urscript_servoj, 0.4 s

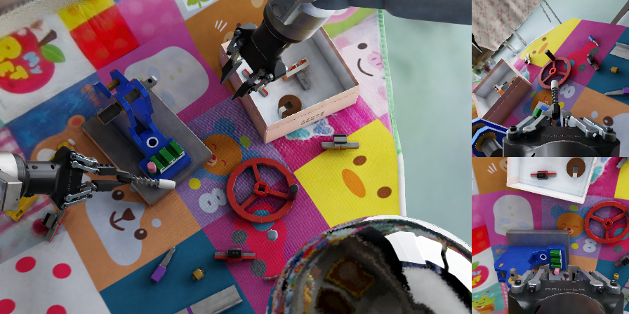R joints -119 -44 84 102 -131 19 49, 479 -92 236, 11 41 -90, -95 -21 -21, 29. L joints -14 -30 60 -89 -21 -35 53, 443 111 147, -7 -77 -63, -66 52 -55, 14. Camera 33 93 1113, 35 -15 -92, -40 -92 0
servoj([-2.0713, -0.7621, 1.4667, 1.7826, -2.2901, 0.3346, 0.8635]) # right
rq_move(184) # right
servoj([-0.2455, -0.5201, 1.0509, -1.5570, -0.3592, -0.6184, 0.9233]) # left
rq_move(220) # left

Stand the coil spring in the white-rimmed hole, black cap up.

rq_move(182) # right
servoj([-0.3287, -0.6377, 0.9998, -1.5764, -0.1832, -0.5627, 1.0297]) # left
rq_move(255) # left
